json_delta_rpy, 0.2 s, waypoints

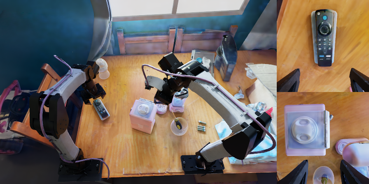R 244 -90 257, 13 39 -91, 92 -38 -3, 42. L 322 236 127, -1 0 -100, 52 -85 -1, 65. Camera -120 -10 861, 55 1 -83, -3 -100 -3

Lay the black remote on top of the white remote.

{"done": true}
